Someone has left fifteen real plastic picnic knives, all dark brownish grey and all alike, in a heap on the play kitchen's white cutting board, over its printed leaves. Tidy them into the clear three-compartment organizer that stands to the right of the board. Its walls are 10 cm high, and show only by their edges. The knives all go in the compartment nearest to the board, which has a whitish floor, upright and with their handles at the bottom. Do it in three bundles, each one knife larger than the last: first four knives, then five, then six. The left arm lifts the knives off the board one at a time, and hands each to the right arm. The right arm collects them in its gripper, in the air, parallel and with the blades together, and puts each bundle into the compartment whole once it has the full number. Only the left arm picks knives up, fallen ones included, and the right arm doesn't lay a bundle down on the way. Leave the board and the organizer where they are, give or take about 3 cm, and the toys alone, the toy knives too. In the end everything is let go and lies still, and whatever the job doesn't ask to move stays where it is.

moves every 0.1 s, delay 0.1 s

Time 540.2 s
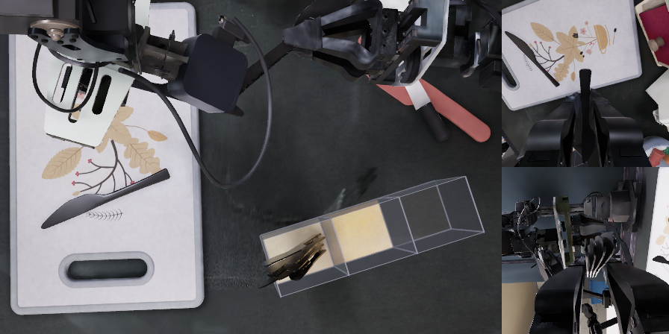C584 R511621287401500512500600500014 L472636281496600501521500598010

L511477502501477496500
L511478501501477496500
L511479500501477497500
L511480500500477497500
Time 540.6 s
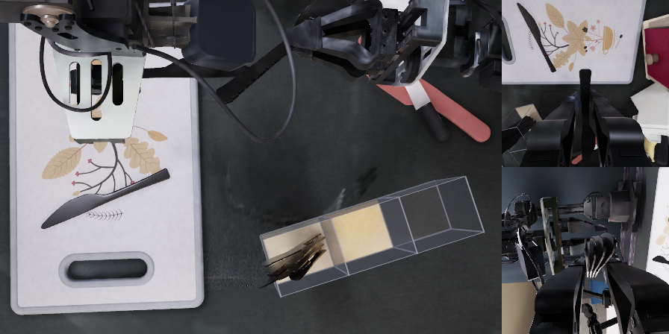C584 R511621287401500512500600500014 L474631280497600501492499600010

L510481499500478497500
L511480498500478497500
L511480498501478497500
L511480498501477497500
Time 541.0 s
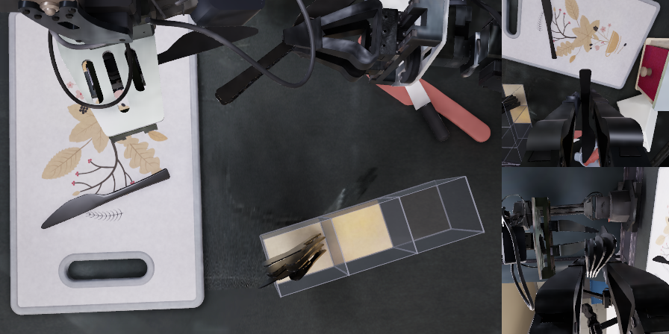C584 R511621287401500512500600500014 L476626280497600500463499593010

L510480497501478497500
L510480497501478497500
L509485498501487497500
L507489499501495497500
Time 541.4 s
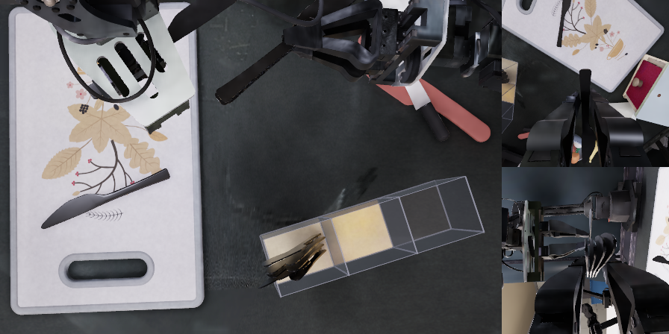C584 R511621287401500512500600500014 L478622279497600500439498579010

L505492500
L505492500
L505492500
L505492500
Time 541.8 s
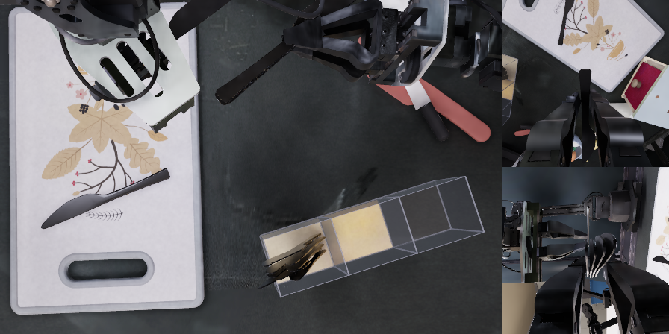C584 R511621287401500512500600500014 L478621279498600500437498578010

L503494501
L502496500
L501497500
L501498500
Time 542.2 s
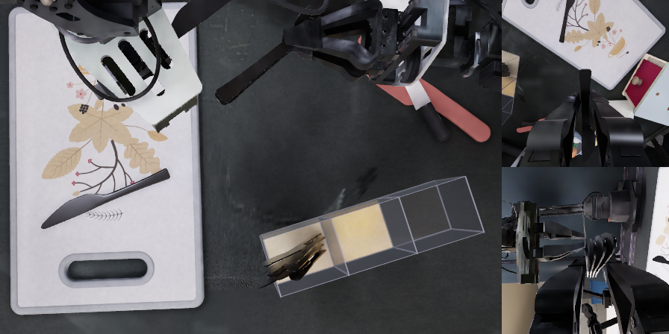C584 R511621287401500512500600500014 L479620279499600501437499578010

hold
hold
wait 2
R500500500500500500528 L508499500
R500500500500500500528 L517499500
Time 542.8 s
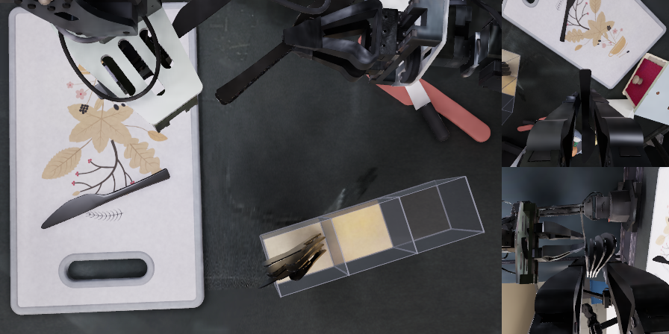C584 R511621287401500512500600500016 L480620279500600501437499578010

R500500500500500500522 L529501499
R500500501500500500505 L536504500
L540504500
L541505500
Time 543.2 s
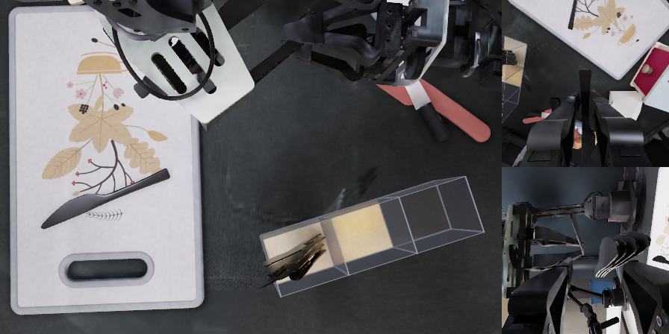C584 R511621287401500511500600500041 L490618279501600501437500578010

L537504500
L534503500
L524503500
L516503500
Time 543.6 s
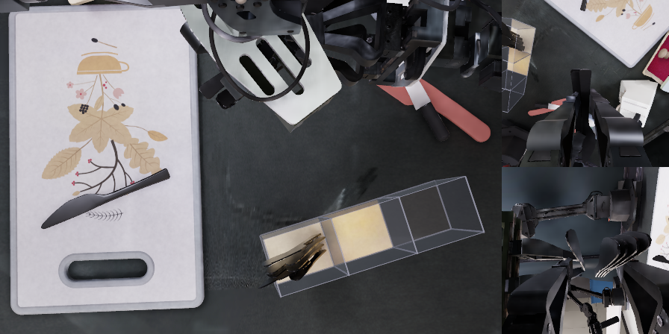C584 R511621286401500511500600500041 L503619279501600501437500578010

R500501500500500500460 L508502500
R500501500500500500460 L503502501
R500500500500500500472 L501503501
R500501500500500499483
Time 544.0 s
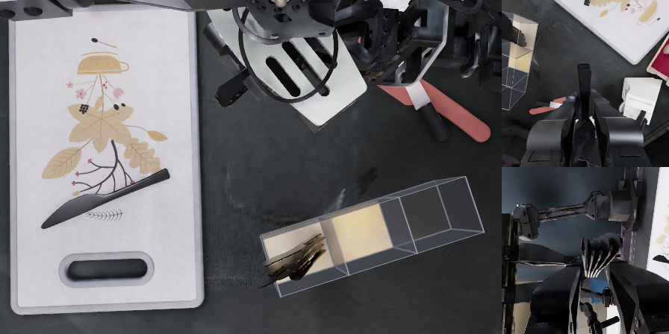C584 R511621286401500511500600500018 L505619279500600501437499578010

R500501500500500500483
R500500500500500500483
L501500501499500500516
L501500501499500500516
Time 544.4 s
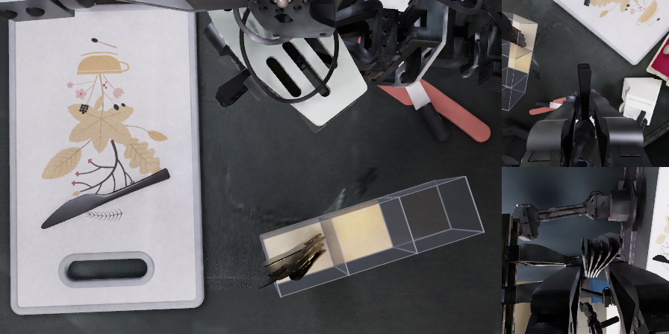C584 R511622286401500511500600500018 L506619279500600501437499578012

L500500501499500500511
hold
L499502501
L499502501
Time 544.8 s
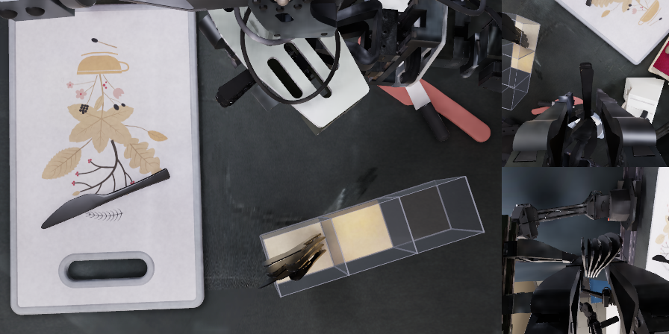C584 R511622286401500511500600500018 L506619278500600500437500578025

L499501502
L497496500
L495490498
L483487495
L473485491
L469487494501508499500
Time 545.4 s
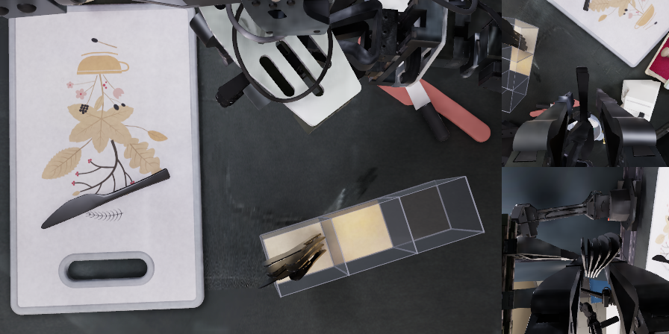C584 R511622286401500511500600500018 L503618278499600500437499578025

L471492497501517499500
L473496500500522500500
L474497503500522500500
L474498504500522500500
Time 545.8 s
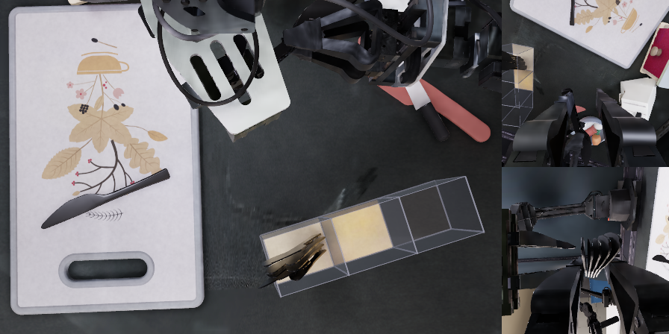C584 R511622286401500511500600500018 L493616278499600500454499589025

L474499504500522499500
L474502504500521499500
L475505503500521499500
L477509501500521500500
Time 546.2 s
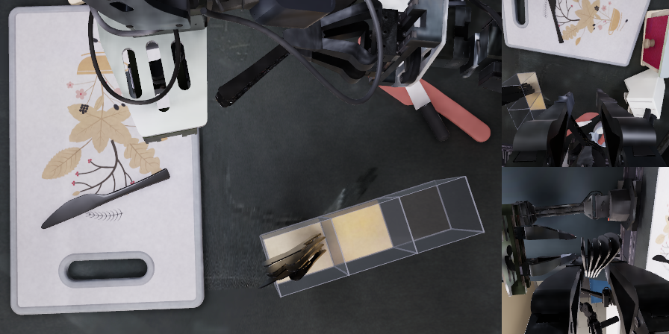C584 R511622286401500511500600500018 L485616279500600500481500598025

L479512498500521500500
L483517495500521500500
L485519492500522500500
L489520488500523500500
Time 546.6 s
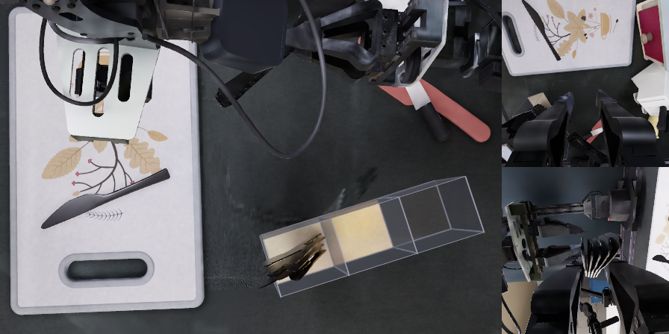C584 R511622286401500511500600500018 L479621279500600500508500600025

L492521485500523500500
L494522484500523500500
L495522485500523501500
L496522484500523500500
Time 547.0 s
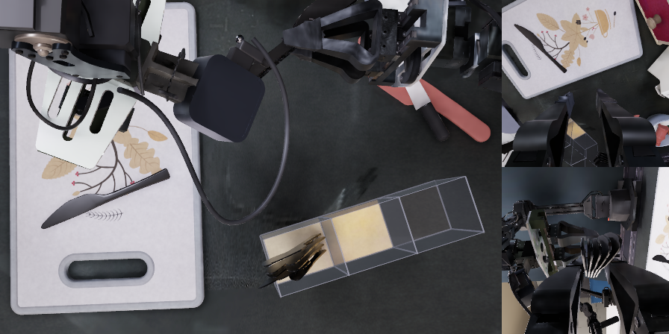C584 R511622286401500511500600500018 L476628275501600501536499593025

L496522484500523501500
L495524484500523501500
L495524484500523501500
L495525484500522501500
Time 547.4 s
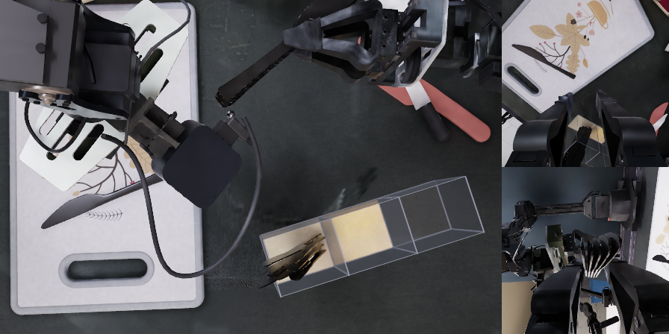C584 R511622286401500511500600500018 L476634271501600501561498579025

L495526485500522502500
L496527484500523502500
L495526485500523502500
L495527484500523502500
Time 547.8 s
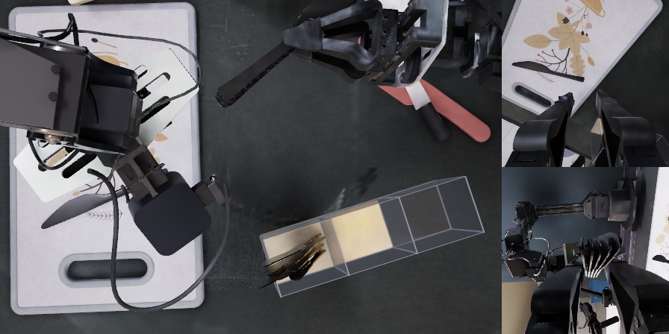C584 R511622286401500511500600500018 L475641267502600501581498559025

L494527484500522502500
L494527484500523502500
L494527484500523502500
L494527485500522502500
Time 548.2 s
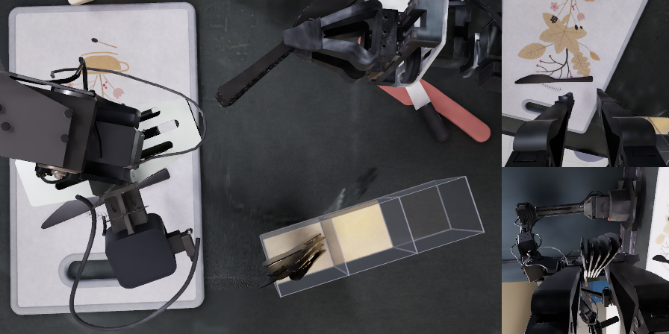C584 R511622286401500511500600500018 L475649263502600501594497534025

L493528486500522502500
L493527487500523502500
L494526488500523502500
L494523491500522502500
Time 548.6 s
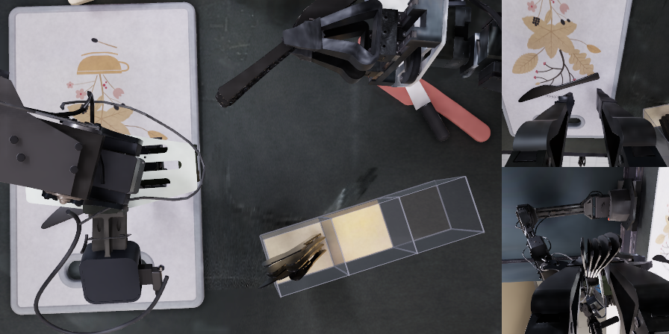C584 R511622286401500511500600500018 L474656260503600501600497506025

L494521492500522502500
L493519493500522502500
L493518494501522502500
L493517494501522503500
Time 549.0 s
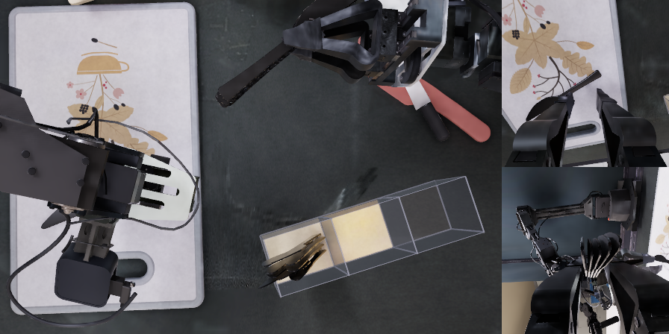C584 R511622286401500511500600500018 L474662258503600500597497478025

L493516495501521503500
L493513496500515503500
L493512497500515502500
L493513497500517502500
